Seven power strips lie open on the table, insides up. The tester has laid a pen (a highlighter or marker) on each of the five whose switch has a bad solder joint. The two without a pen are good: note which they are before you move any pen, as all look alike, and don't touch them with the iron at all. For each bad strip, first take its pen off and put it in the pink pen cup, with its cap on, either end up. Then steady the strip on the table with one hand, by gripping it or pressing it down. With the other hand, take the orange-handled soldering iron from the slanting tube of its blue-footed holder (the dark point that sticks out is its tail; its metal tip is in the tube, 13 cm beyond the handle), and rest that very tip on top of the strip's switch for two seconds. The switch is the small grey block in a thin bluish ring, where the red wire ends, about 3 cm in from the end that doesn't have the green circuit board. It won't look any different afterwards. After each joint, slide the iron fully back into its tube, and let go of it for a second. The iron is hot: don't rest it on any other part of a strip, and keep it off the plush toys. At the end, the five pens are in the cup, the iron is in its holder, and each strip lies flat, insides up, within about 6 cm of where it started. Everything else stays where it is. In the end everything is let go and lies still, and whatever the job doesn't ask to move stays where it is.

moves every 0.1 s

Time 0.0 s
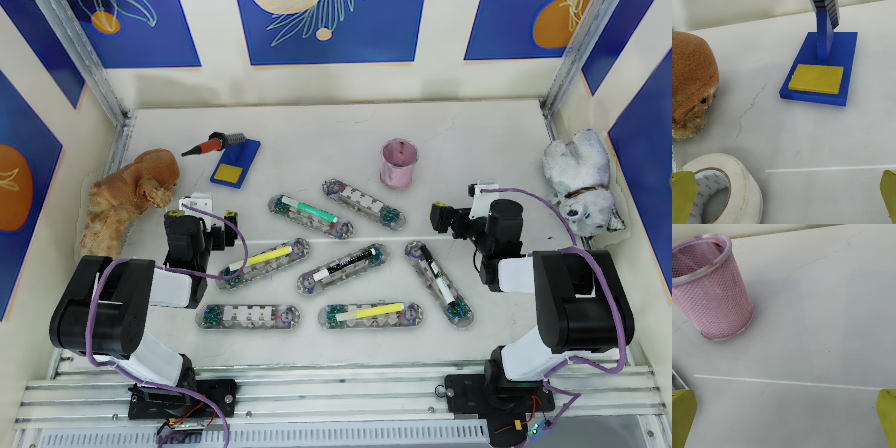C560 R560720391476542588597518518094 L420720387491539592599514504094

L497510495495498501500
L493519490490496501500
L494527479484495503500
L494531470480494505500
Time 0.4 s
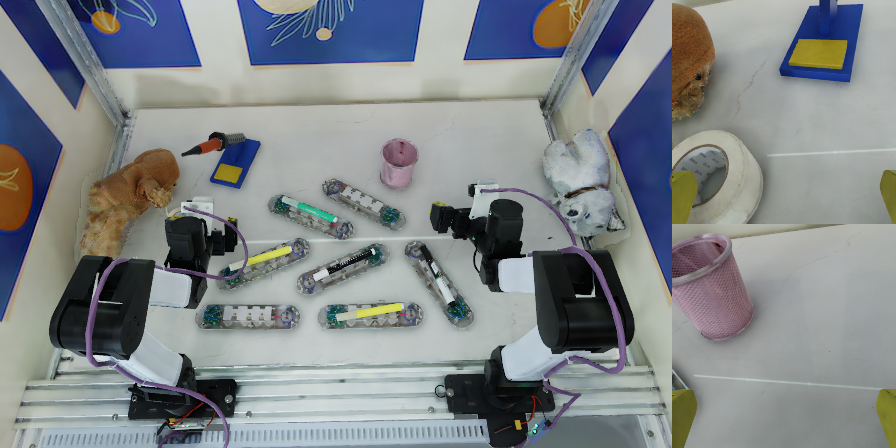C560 R560720391476542588597518518094 L419724385490545589599515504094

L511507469484502506500
L527483470490509506500
L534472476492515507460
L532475481490517509460
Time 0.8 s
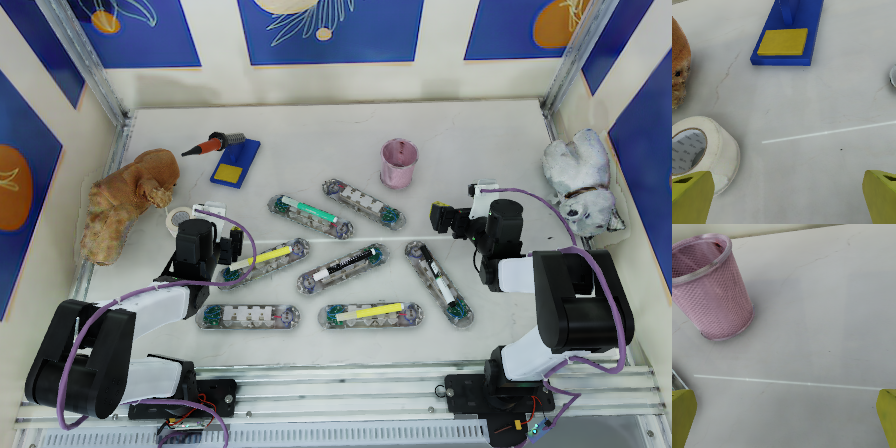C560 R560720391476542588597518518094 L428719377496553585598520492065

L526487486485517512467
L525492487483518512487
L523497486482519512493
L522499486482519512500
